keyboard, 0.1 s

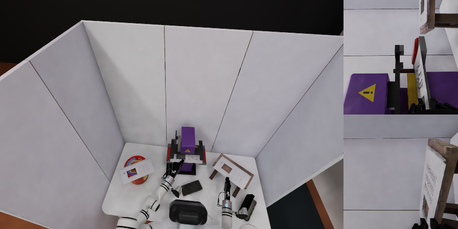R 381 1099 443, 22 -1 97, 0 100 1, 12. L 88 1082 556, 56 0 83, 1 100 0, 18. Camera 1319, 1 73 68, 100 -1 0

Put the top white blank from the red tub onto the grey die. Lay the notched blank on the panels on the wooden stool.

R> d3 w4 L> a7 s9
